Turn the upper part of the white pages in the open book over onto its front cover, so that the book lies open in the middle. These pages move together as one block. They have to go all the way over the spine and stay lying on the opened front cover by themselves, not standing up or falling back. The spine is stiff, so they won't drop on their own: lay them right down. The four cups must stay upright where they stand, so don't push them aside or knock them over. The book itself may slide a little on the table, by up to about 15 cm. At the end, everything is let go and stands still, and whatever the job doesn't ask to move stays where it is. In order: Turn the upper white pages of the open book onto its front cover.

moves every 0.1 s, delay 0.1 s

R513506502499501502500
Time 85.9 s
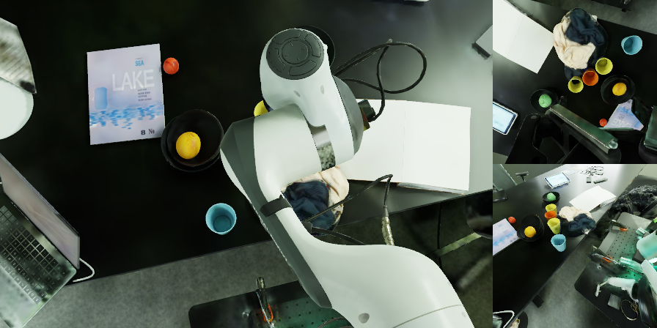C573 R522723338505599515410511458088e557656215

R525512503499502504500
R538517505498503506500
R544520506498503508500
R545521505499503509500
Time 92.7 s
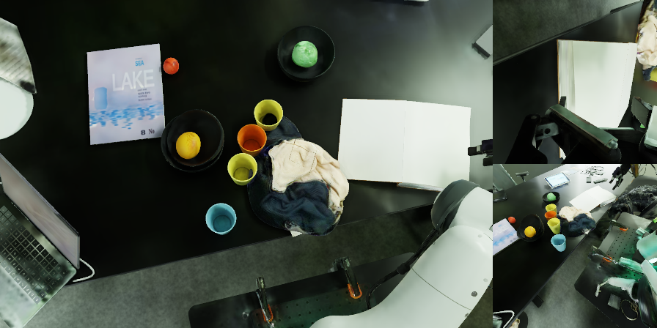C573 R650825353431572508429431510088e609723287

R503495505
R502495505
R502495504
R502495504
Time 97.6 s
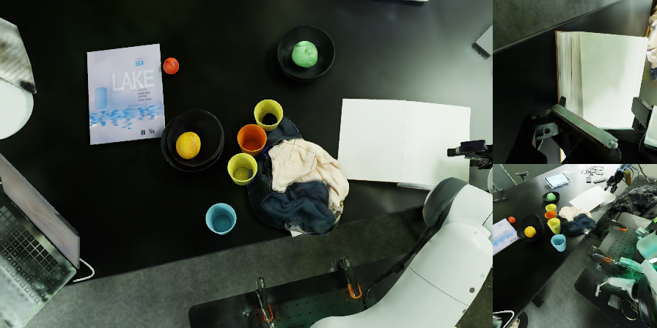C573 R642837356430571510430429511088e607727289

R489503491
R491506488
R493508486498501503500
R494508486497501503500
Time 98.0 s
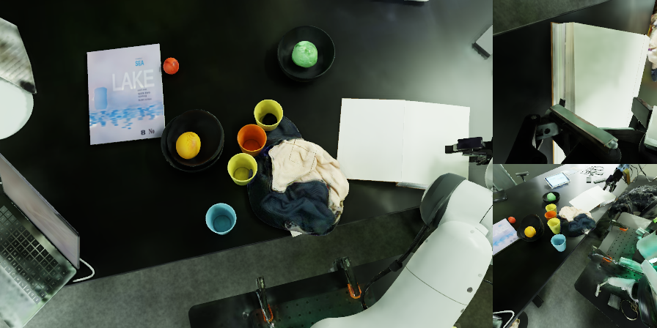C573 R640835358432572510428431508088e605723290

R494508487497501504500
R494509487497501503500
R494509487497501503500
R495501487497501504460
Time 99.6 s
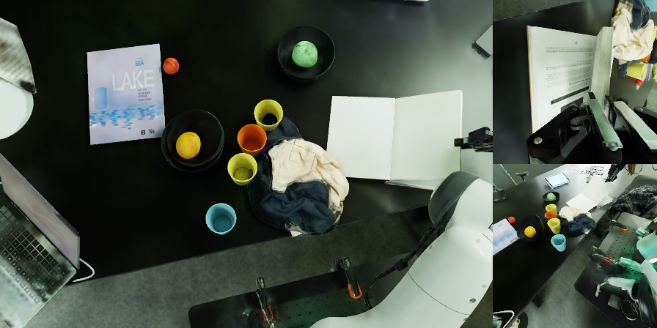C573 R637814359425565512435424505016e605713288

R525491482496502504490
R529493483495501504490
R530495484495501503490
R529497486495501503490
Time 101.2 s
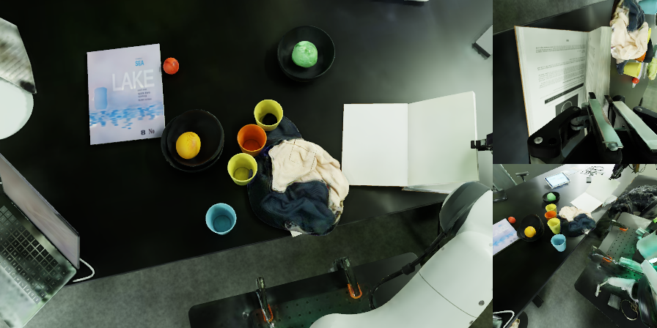C573 R646811357423563512437423505015e611720284

R515502487495501501490
R515502487495501501490
R515502487495501501490
R515502487495501501490
R515502487495502501490
R514502487495502501490
R518501487495502500490
R522500486495502500490
R522500486495502500490
R524500486495502499490
R525499486495502499490
R524499486495501499490
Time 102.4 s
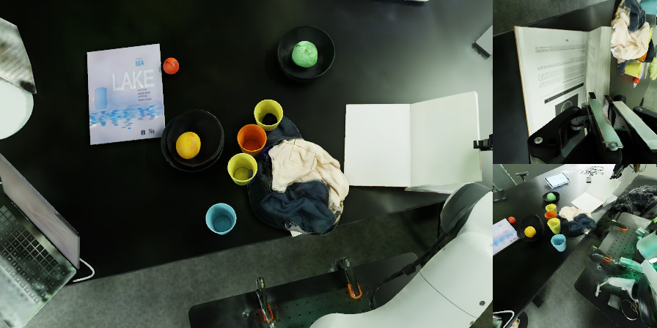C573 R648811356424564512436423505015e612721284

R525499486495501499490
R525499486495501499490
R523499486495502500490
R520500486495502500490
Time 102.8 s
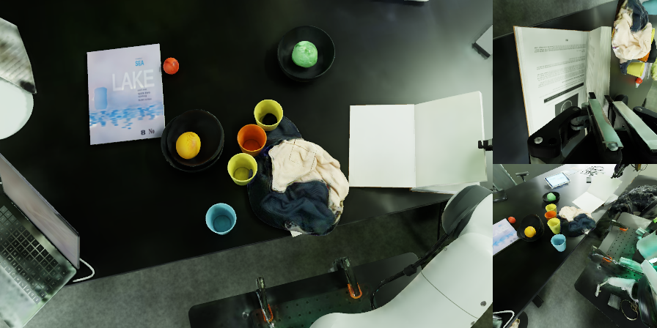C573 R651811356425565512435424505015e613723283

R517500487495502501490
R515501487495502501490
R514501487495502501490
R514501487495502501490
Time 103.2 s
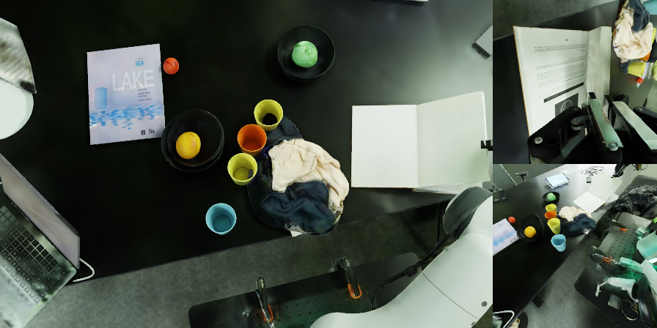C573 R652810356426566512434425505015e613724283

R514501487495502501490
R514501487495502501490
R514501487495502501490
R514501487495502501490
R513501487495502501490
R513501487495502501490
R513501487495502501490
R513501487495502501490
R507495488495502495490
R505493487494502494490
R497485488494502486490
R488479489494502480490
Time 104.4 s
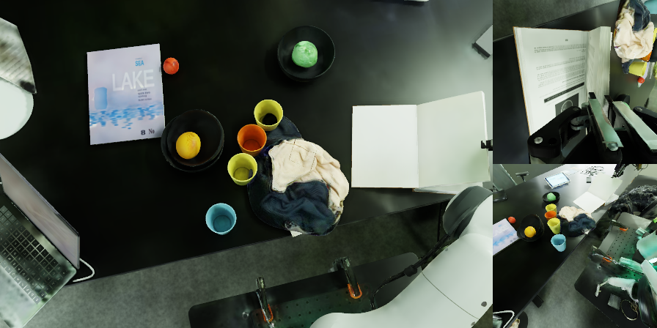C573 R652810356427567512433426506015e612721283

R480474489494501475490
R472471490495501473490
R467472489496502472490
R464475487497502473490
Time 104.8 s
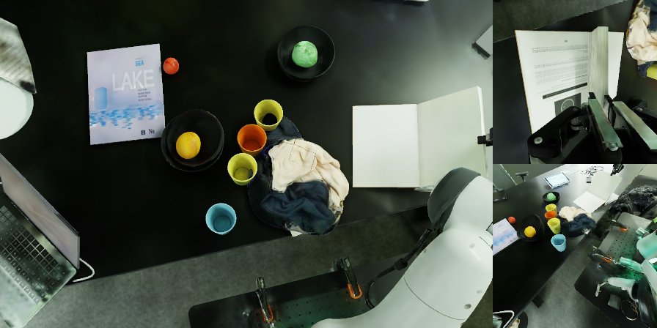C573 R649806357440580509421440508015e601704287

R463477486497503474490
R471484485498503482490
R472487485498503484490
R475490485498503486490
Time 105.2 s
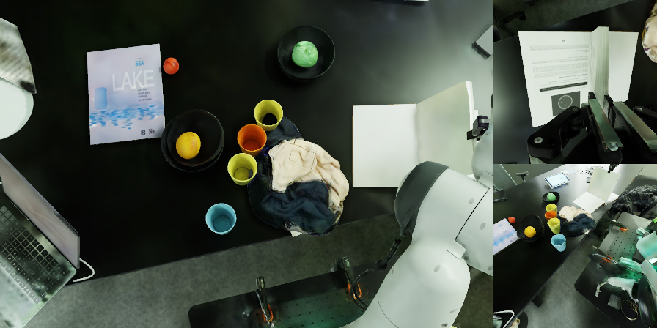C573 R640799358465593507407465508015e581684284

R476491486498503486490
R481493486497503490490
R483495485497503491490
R485496486498503493490
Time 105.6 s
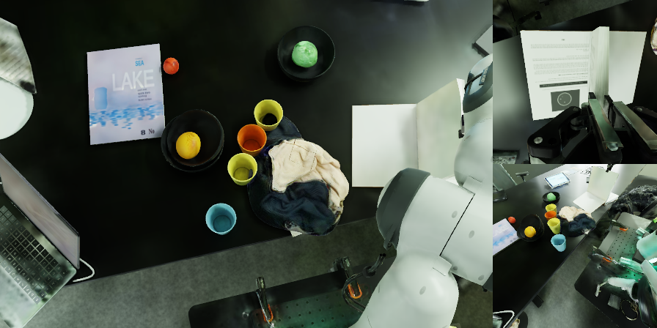C573 R634796358478597507403478508015e573676280

R486496486498503493490
R487497486497503494490
R487497486497503494490
R488497486497503494490
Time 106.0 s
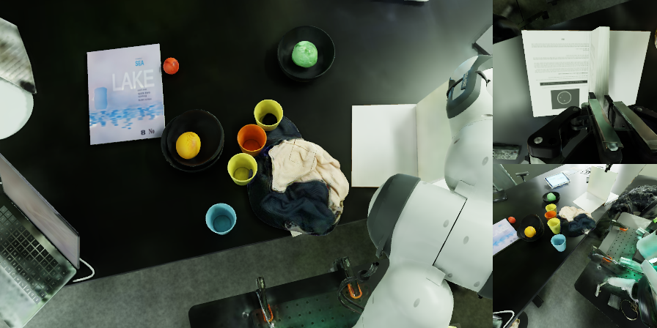C573 R631795359486599507402485509015e569673277

R488497486497503494490
R491498486498503496490
R494499486498503498490
R496499486498503500490
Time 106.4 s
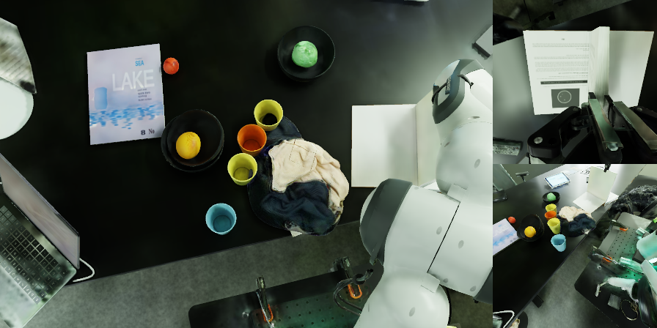C573 R628794359491599507401491509015e567672276

R498499486498503500490
R498499487498503500490
R499499487498503500490
R499499488498503500490
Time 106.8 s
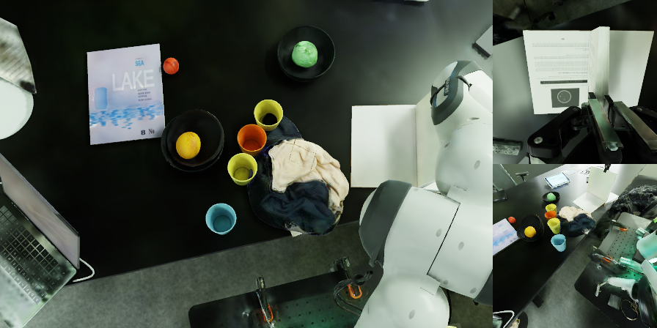C573 R628794358492599507401491509015e566671275

R499499488498503500490
R499499488498503500490
R499499488498503500490
R499499488498503500490
R500500489498502500490
R501500491
R500500500500500500490
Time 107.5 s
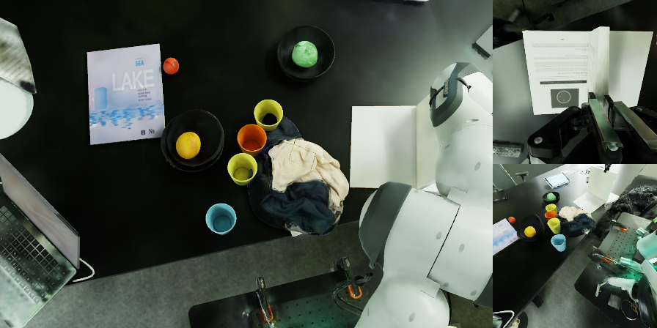C573 R627794357491599506401491511015e566670274

hold
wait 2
R492512501497499499540
R483525502495499498540
R479532502493499498540
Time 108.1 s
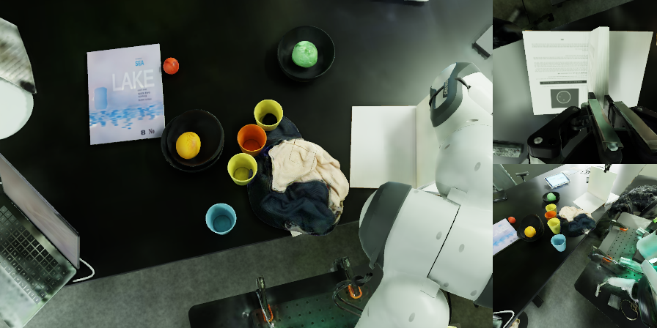C573 R626795357491599506401491511020e566671275

R471526505495499501540
R465518508497499504540
R459511509499499507540
R452506510500500509535
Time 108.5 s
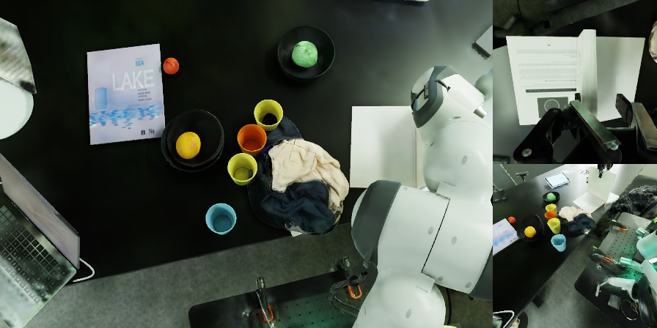C573 R618800357490600501401490510058e564671276

R446503510501500512526
R453501509501500511517
R452504509502500513507
R451506509502500515500
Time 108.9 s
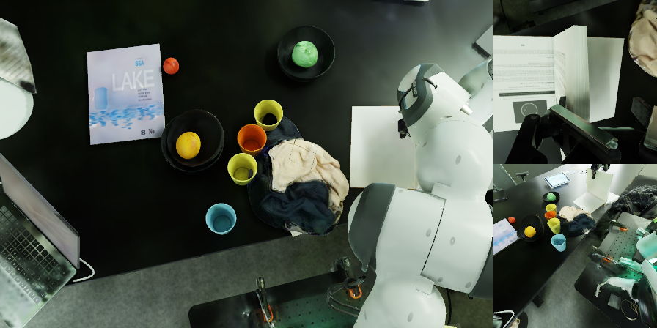C573 R606802358483599501402483510089e563671276

R453509509502500515500
R453515508502499516500
R455521508503499517500
R462521507503499516500
